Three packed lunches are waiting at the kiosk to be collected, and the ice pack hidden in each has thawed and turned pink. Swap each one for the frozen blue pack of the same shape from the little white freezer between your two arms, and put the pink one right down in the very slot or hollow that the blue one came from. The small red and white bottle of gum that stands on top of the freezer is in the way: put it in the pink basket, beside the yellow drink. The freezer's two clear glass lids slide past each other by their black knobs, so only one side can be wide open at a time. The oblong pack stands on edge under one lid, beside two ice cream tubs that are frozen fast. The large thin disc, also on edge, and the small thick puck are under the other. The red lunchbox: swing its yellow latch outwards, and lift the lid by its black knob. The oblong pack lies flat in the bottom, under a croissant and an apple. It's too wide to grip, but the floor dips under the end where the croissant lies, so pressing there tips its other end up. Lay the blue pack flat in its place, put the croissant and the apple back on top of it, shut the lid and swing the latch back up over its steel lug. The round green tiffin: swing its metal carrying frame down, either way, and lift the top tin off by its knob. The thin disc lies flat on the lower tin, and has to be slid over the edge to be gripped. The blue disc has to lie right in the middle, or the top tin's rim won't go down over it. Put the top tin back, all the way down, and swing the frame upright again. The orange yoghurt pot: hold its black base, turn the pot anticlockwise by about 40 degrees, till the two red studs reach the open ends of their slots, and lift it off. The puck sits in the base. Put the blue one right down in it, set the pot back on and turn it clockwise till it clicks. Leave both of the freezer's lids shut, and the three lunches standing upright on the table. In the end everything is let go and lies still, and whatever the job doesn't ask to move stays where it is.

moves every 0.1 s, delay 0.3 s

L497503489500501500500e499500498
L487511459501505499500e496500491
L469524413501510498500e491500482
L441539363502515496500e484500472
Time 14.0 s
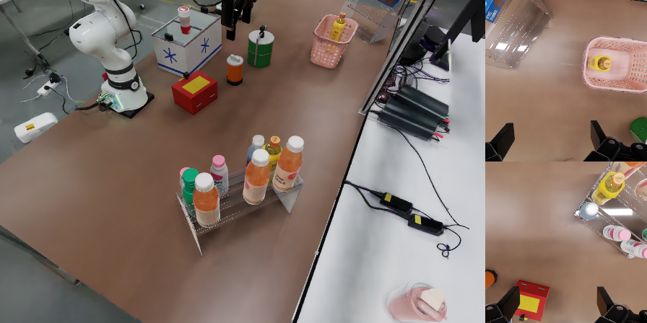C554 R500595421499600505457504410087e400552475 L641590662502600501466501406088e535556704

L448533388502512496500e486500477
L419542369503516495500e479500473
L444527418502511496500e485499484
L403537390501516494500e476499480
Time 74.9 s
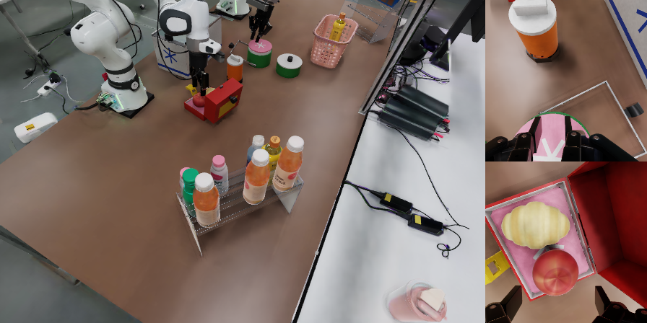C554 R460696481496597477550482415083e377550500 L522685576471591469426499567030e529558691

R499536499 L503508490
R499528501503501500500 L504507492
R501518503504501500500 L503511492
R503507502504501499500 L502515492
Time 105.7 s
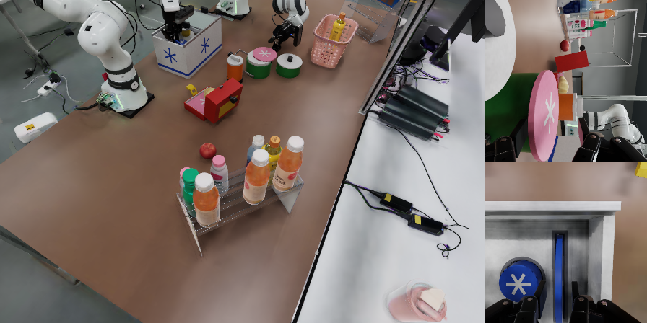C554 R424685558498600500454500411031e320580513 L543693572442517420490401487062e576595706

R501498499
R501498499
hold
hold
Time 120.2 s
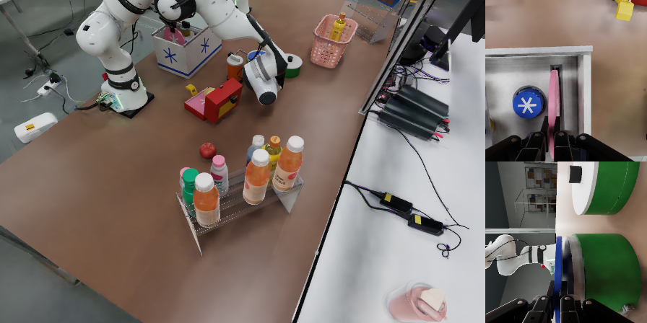C554 R531693545498516599500599484008e451593478 L425669558500600500454500411008e491580656

R498497501
R498498501
R498498501
R498498501
R498498500
R498498500
R498499500
R498499500499500500540
R498499500499500500540
R498499500499500500540
R498499500499500501540
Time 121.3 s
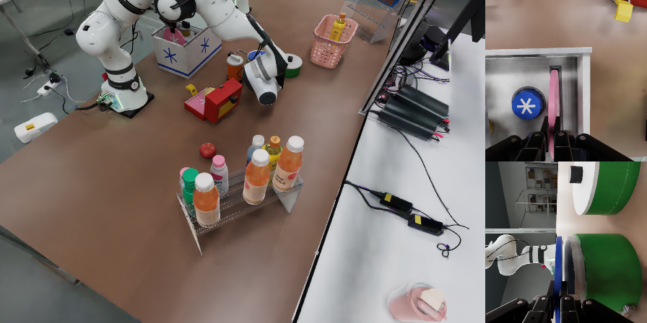C554 R531693545498515599500599485008e451593477 L425669558500600500454500411008e491580656

R498501500499500501536
R498501500499500501524
R499502500499500501511
R499502500
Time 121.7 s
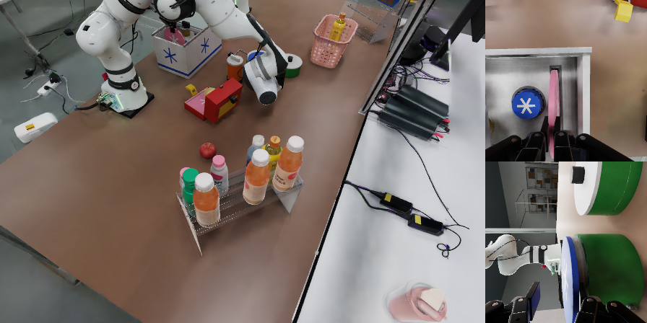C554 R531692545498516599500599484058e451592477 L425669558500600500455500411008e491580656

R500502500
R501502500
R501502499
R501502499
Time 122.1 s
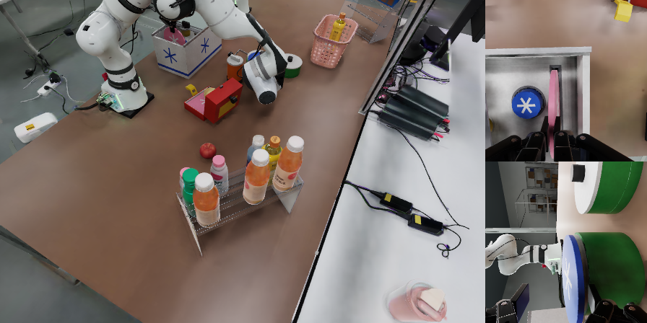C554 R531692545498516599500599484069e451592477 L425668558500600500455500411008e491580656

R501502500
R501502499
R501502490 L500509500
R501502480 L500518500
R501502475497496496500 L499527500501500499493
R500501473495493492500 L498535501
R499500480493488486500 L497538501
R499500487492484482500 L497537501500500499493
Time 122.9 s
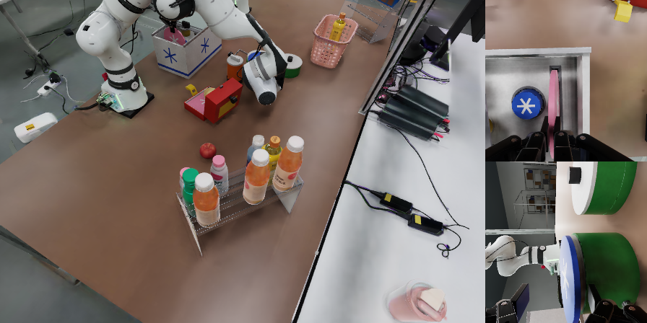C554 R531693542499518598499598482069e450592477 L425669558501600500454500411008e491581655

R498501492491482480500 L498532501
R498503495490481479500 L499526501
R498506496489480479500 L499518501
R499508496488480479500 L500513501
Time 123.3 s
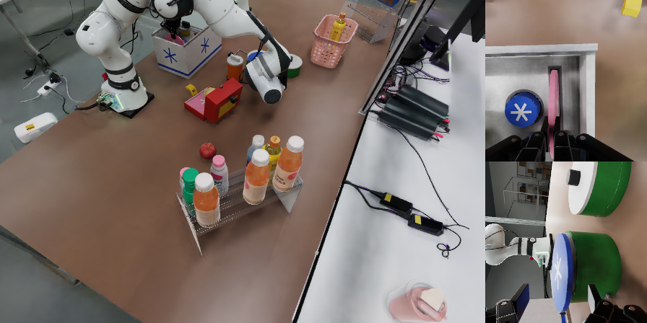C554 R531693537493526596512596475069e450591477 L425677558501600501454501411008e491583654

R500509495487481478490 L501509501
R500509494487481478490 L501508501
R499509493487481478491 L501508501499500499523
R499508493488481479500 L501508501499500499523
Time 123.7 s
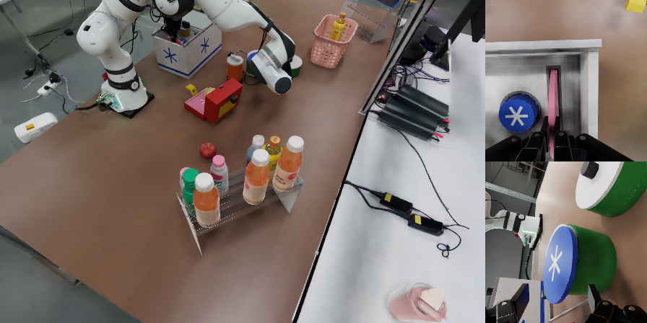C554 R531694537482540590538587469069e450590480 L425681558501600501454502411008e491585653

R499508492488481479500 L501507501499500499523
R499508492488481479500 L501506502500500499510
R499509492487481479500 L501493502
R497509492487481480500 L501481501
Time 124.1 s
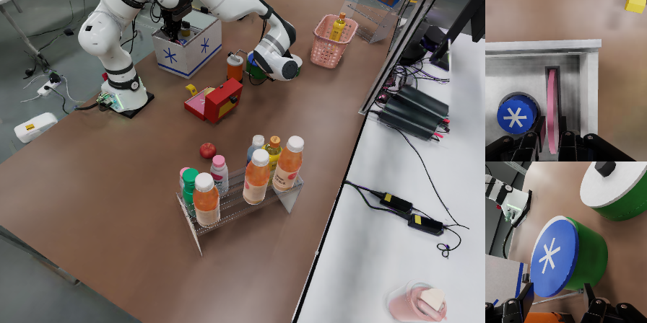C554 R531695536477555580560573467060e448587484 L425682557501600501454501411031e490585653

R495508492488482481500 L501465501
R494507492489484483500 L502452502
R493507491491485485500 L501447504
R493507490490484485500 L503452515
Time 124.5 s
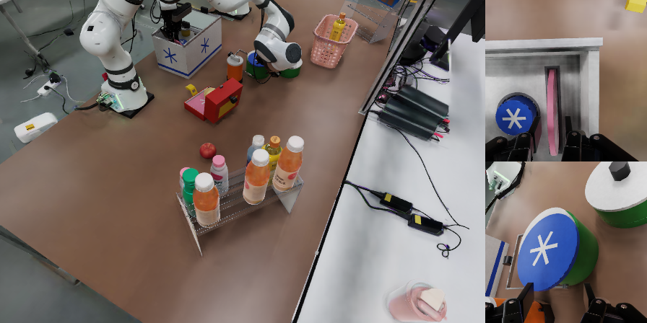C554 R532696535478569569578555470060e446583488 L425681557502600499454500411031e490584654

R493508490489483483500 L506462524503500502500
R493508491489483484500 L512474537503501502500
R492507492489484485500 L519482547504501502500
R492505492490485486500 L524486553503501502500
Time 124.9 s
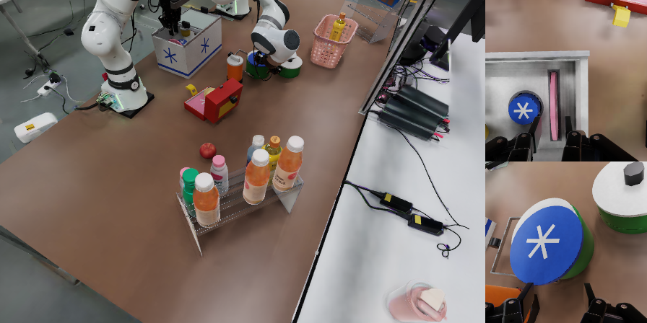C554 R533697534481577560588541475060e443580490 L426669557504600497455499411031e490580657

R493505491490486487500 L527487556503501501500
R493505491491486487500 L527487557
R494505491491486488500 L525487555
R494505491493489491500 L519489544501503501500
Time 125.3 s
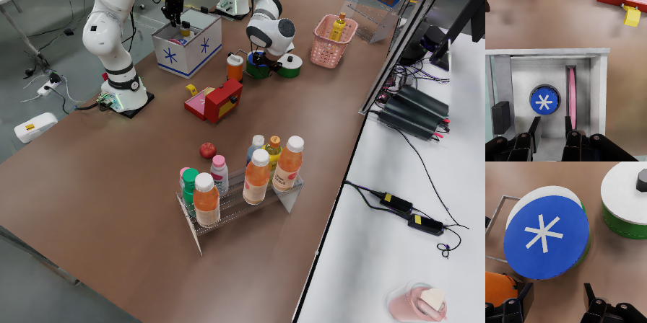C554 R533699534487586550596524483060e440576493 L429664566502600499456500410031e494571664

R494505492494490493500 L517490538501503501500
R494505492494491493500 L513491533501503501500
R495505492495491494500 L511492529501503502500
R495504493495492495500 L508492526501503502500
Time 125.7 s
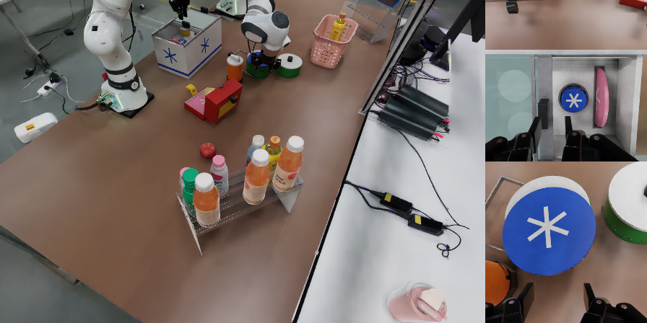C554 R532699533493590542599511492060e437573495 L436661579503600500457501410031e497561676

R495503494496492496500 L507492523501504502500
R496503494496493496500 L506492520501504502500
R496503494496493497500 L504493518501504502500
R496504494496494497500 L503493516501503502500
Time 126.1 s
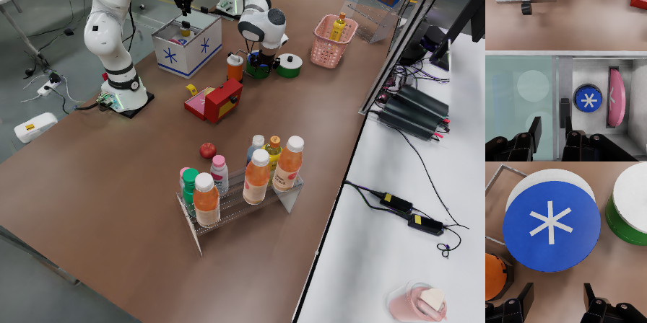C554 R532700532496592539600506496060e435572496 L439660585504600500457501410031e498557682

R496503495497494497500 L503493516501503502500
R496503495497494497500 L502493515501503502500
R496503495497495498500 L501493513501504502500
R496503496498495499500 L500494510501504502500
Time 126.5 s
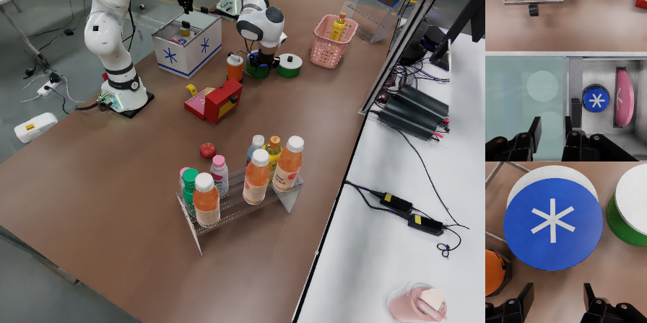C554 R532700532498593537600502498060e435571496 L441659588504600500457502410031e497555686

R496503496498496500500 L498494508501504503500
R496503496498496500500 L497495507501503503500
R497503496498497500500 L497495507501503503500
R498502497 L498495507501503502500
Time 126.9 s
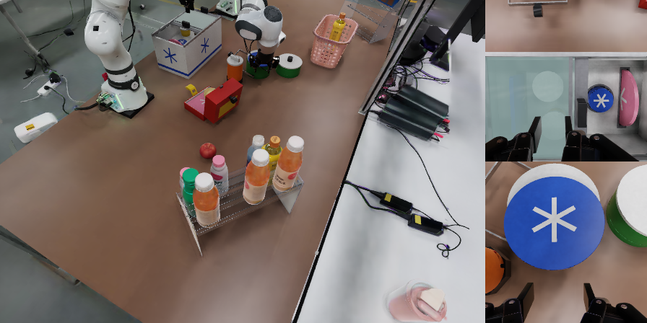C554 R532700532500593536600500500060e434571497 L442659590504600500457502410031e497554688

R499501498 L499495506500503502500
L500496504
L500498502
hold
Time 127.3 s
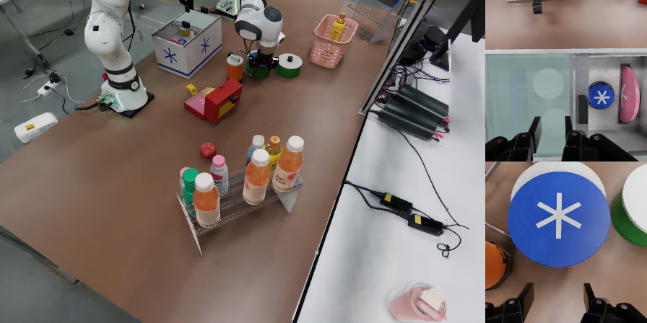C554 R531701531499594534600500503060e434571497 L441658591502600501456501410031e497554689

hold
hold
hold
hold
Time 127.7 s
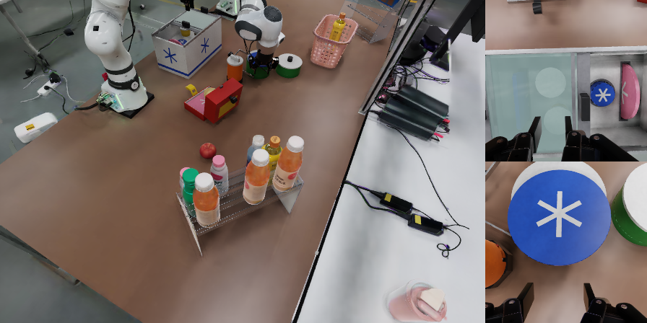C554 R531701531499594534600500503060e434571497 L442657592502600500454501411031e497553691

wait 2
R499499508496500500500
R499498515491500500500
R499497521489501500500
R501497525490502500500
R504498523494502499500
R506499518497502499500
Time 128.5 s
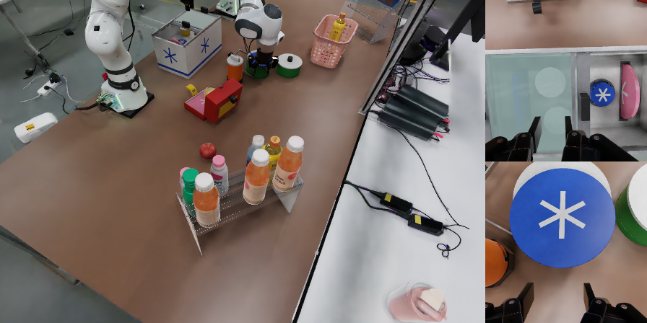C554 R530701532498596529600501505060e433570498 L442657592502600500454501411031e497553691

R507501513
R508501511
R508502511
R508502512
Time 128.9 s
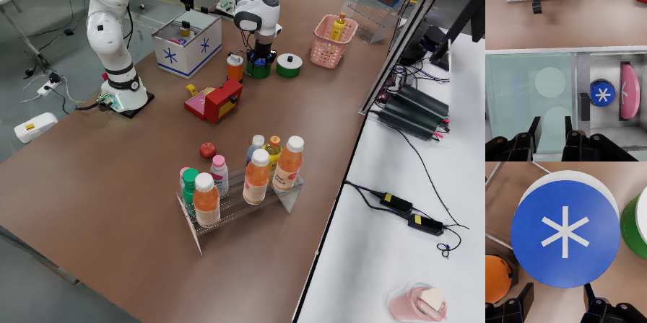C554 R529700539498597523600501505060e432570503 L442657592502600500454501411031e497553691

R508503512
R508503512
R508504512
R508504512
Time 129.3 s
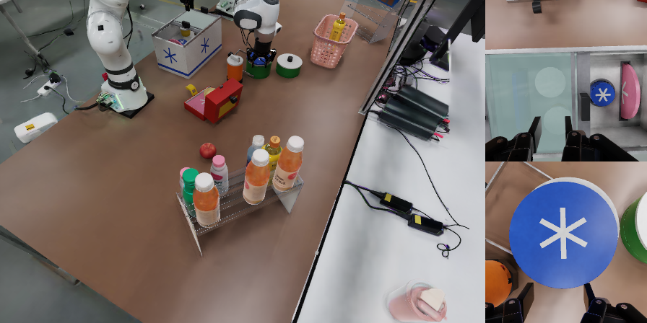C554 R528699541498597522600501505060e432570504 L441658592502600500454501411031e497553691

R508504513 L500498499
R508505513
R509505514
R509505514
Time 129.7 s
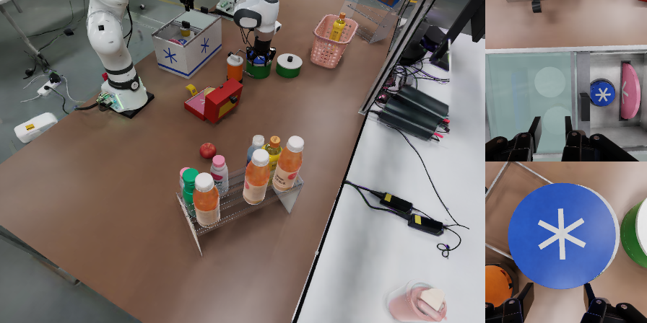C554 R528699543498598522600501505060e431570505 L441658592501600500454501411031e497553691

R509506512
R509506510
R509507508
R510507507
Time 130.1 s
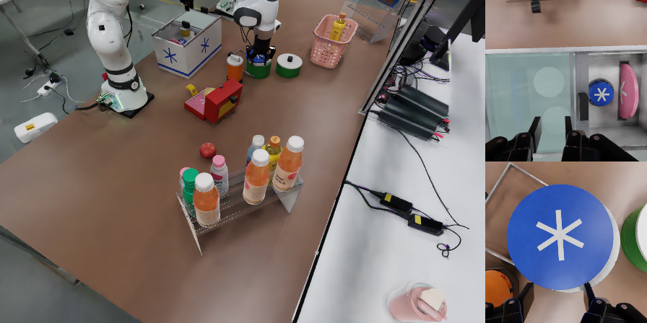C554 R528698546498598522600501505060e431570505 L441657591501600500454500411031e497553691

R510507507
R509507506
R508507505
R505507503
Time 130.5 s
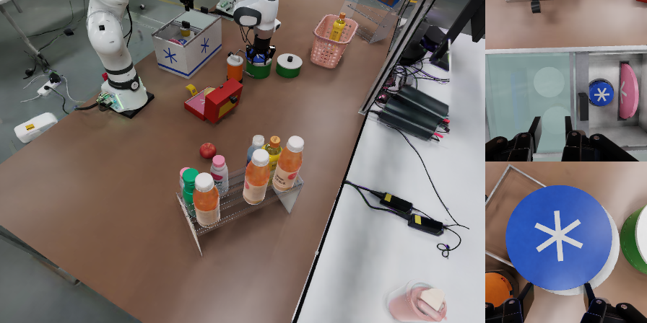C554 R528698546498598522600501504060e431570505 L441657591501600500454500411031e497553691

R502507502
R500507500
R500507500
R500507500
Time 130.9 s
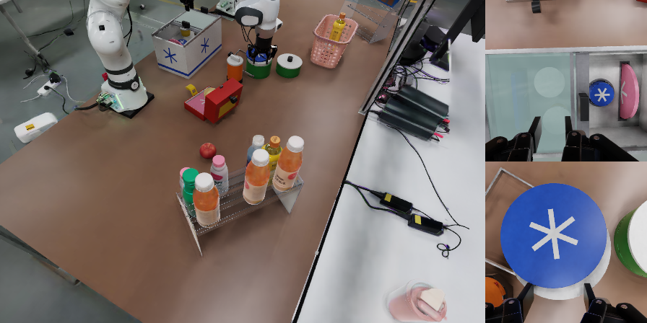C554 R530698547499598522600500503060e432571506 L441658591501600500454501411031e497553691

R500507500
R500507500
R500507500
R500507500
R500507500
R500507500
R500504496 L514503499499503498500
R500501492 L529506497498507497500
R500499488 L543508495496510496500
R498486484 L552511495495511495508
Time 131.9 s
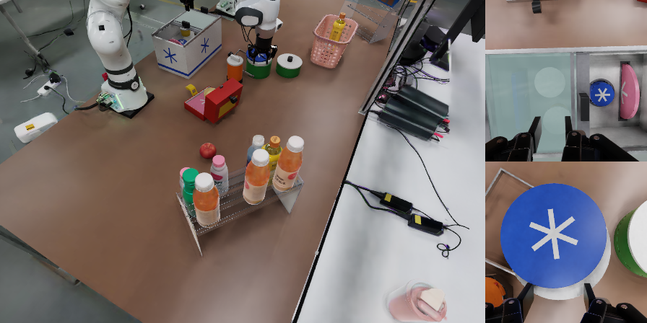C554 R530698547499597522600500503060e432571506 L442657591501600500454501411031e497553691

R495473481500498500500 L557511496493511494508
R492460481 L559509499492511493507
R479455477499494500500 L559509501491511492504
R467453473498491501500 L559510502491511492500
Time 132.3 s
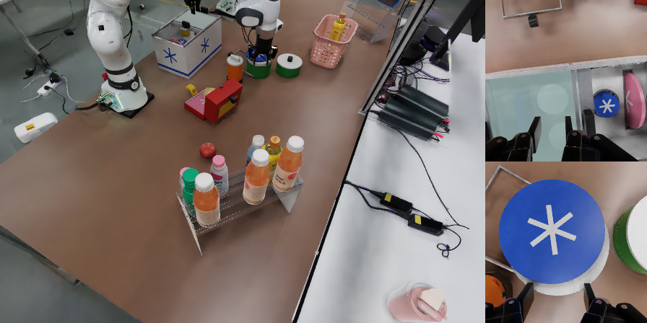C554 R531698546500598522600500502060e432571505 L450660589502600500446501416035e499553691

R456455469498489500500 L558511502491511491500
R448464465497488500507 L557515502491511491500
R443472463497487500507 L556518502491511492500
R440477462497487500507 L554520502492511492500
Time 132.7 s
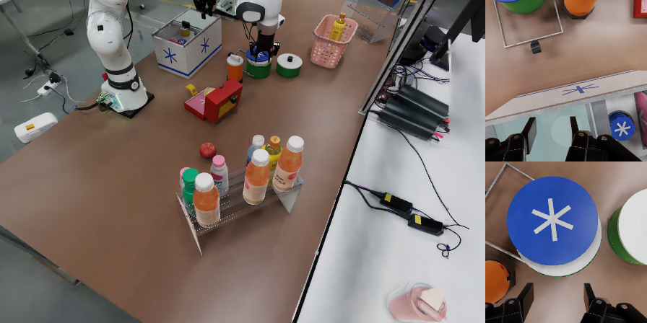C554 R530690540500598520600499507060e428567502 L466665586505600494436499423043e500552694

R450482471498490501500 L541514504493508493500
R451487471498490500500 L539515504494508493508
R451492470498489499500 L538517503493509493508
R448496466497487499500 L543521502493510493507
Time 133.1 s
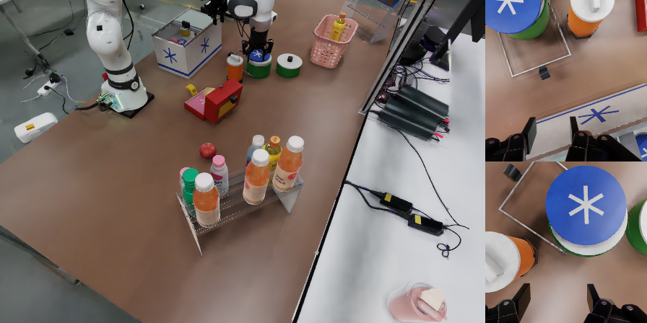C554 R521686532499599516599499516067e421561499 L479671585508599489430498429043e501551696

R458495473498490499500 L534517503494508495500
R457495472498490498508 L534520503495508496510
R456495471498489498508 L534522501495509496510
R451497467498488497507 L537527499495510495509
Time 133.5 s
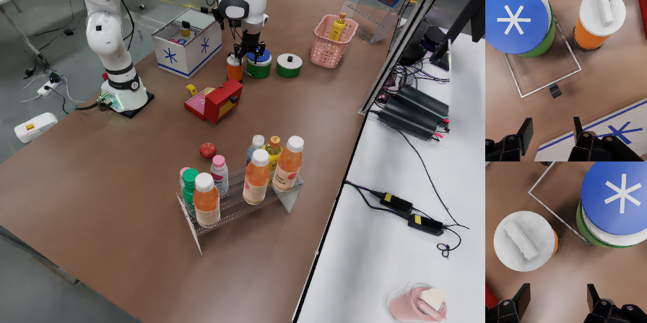C554 R511688524496599512597500526067e414557496 L490676584511598484424498435050e503552695

R447498464498488497500 L540532499495511496500
R446498463497488497500 L539534498495511497500
R445498464497487497500 L538534498495512497500
R456495474498490498500 L525525500496509498500
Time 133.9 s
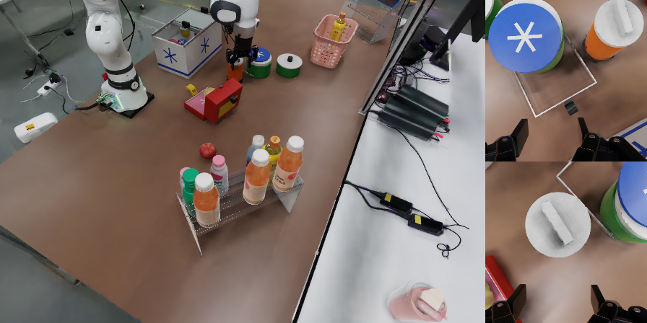C554 R503690517496600509594500535075e409555494 L501682583515597479419499441061e506552693

R456495474499490498512 L523524500496509498500
R456496472498490498512 L523523500496509498500
R455498469498489497511 L526523499495509498500
R459497473499491497500 L520520500496507499500
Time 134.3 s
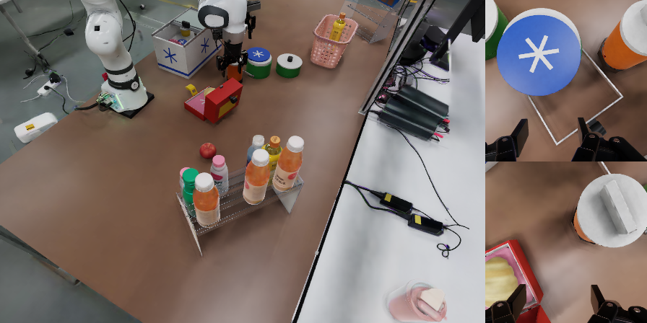C554 R493693510496600505590501544076e403552492 L513691582515596475414500448061e512555688

R461496475499492498500 L509514500497504501500
R464494478499493498500 L498506499497502502500
R467494479499493498500 L493500498497501502500
R470494481500494498500 L493498498497501501500
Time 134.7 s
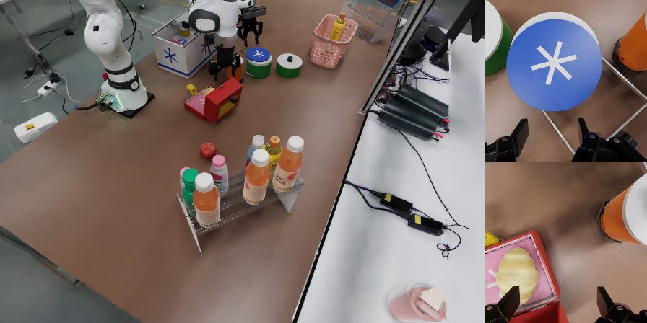C554 R486695504497600503586501550087e399551491 L521696582517595472411502455061e516557684

R472494483500495498500 L493498499
R474493484500495498500 L493498500
R475493485500496498500 L494499501
R476493486500496498500 L496500502
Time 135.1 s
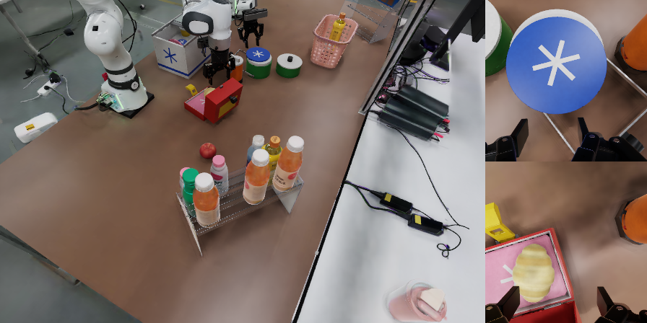C554 R480696500497600501584502555087e395550490 L521698581516594471410501456061e517558683

R477493486500496498500 L497500503
R478493487500496498500 L498501504
R480492488501497498500 L499501504
R482491490501497498500 L499500503
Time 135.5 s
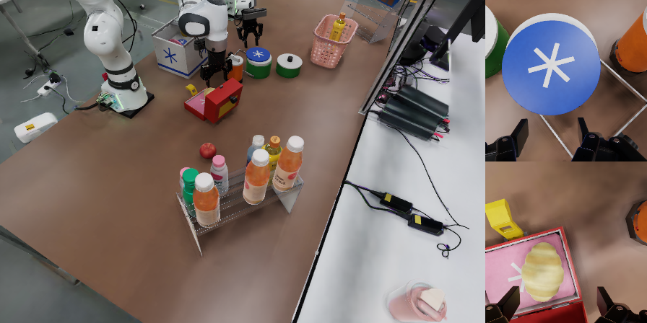C554 R477697498498600499582502557087e393550489 L520697581515594469410500456061e517558683

R483491491 L500499502
R484491492
R484491492
R484491492
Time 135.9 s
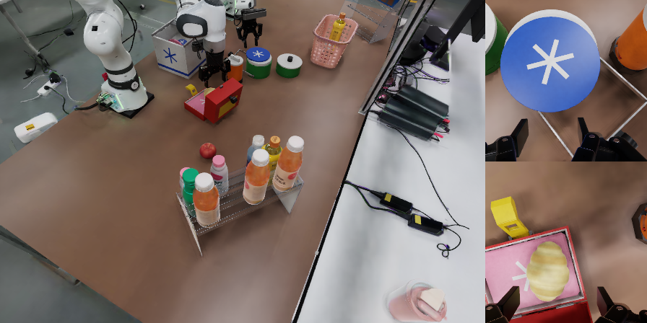C554 R476697497498600499581502558087e392550489 L520698581515594469410500456061e517558683

R486491493
R491491496
R497491500
R501493501
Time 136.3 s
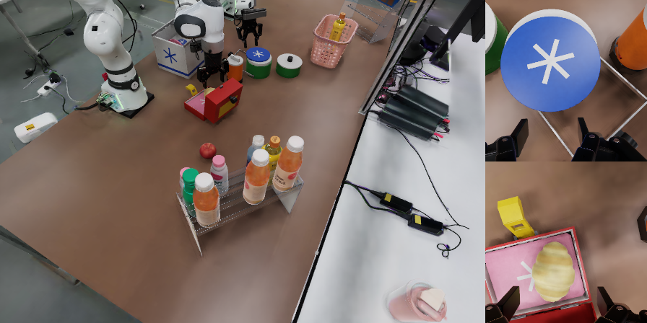C554 R473697495498600499580502559087e389549488 L520698581515594469410499456061e517558683

R503496502
R503499502
R502502501
R502502501
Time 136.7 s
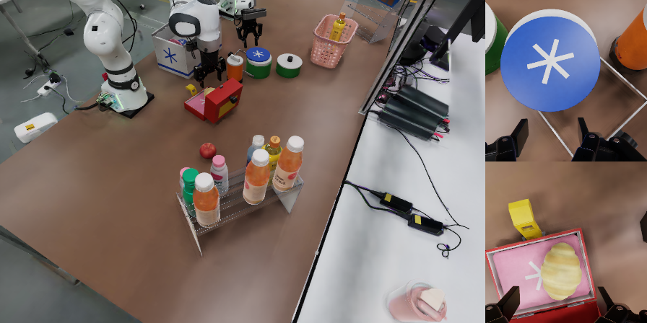C554 R472695495500600500580500560087e385549487 L520698581515594469410499456061e517558683

R502502501
R502502501
R502502501
R502502501
R502502501
R502502501
R502502501
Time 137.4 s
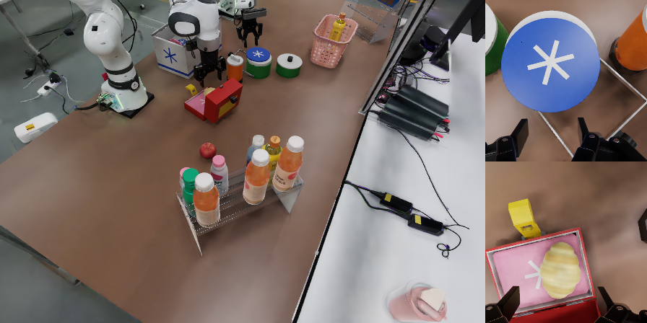C554 R472694495501600500580499560087e385549487 L520697582515594469410500456061e517558683

R501502501
R501503501
R500502501
hold
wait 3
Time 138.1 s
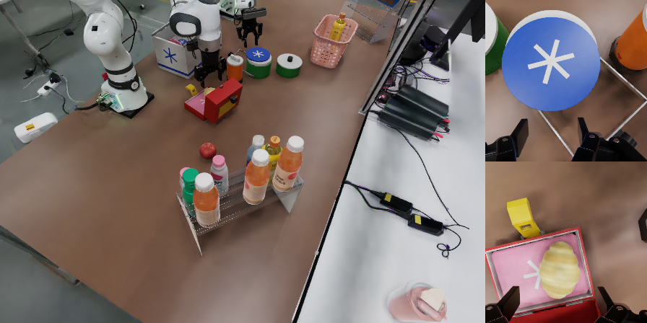C554 R473695495500600500580500560087e386549488 L520697582515594469410500456061e517558684

hold
R498506502500502500500 L501505498
R496512503500504500500 L502509495
R495521504500505500500 L504511493
R496528504500506500500 L505514491
R497534504500505499500 L504513489
R498535504501504499500 L503513487
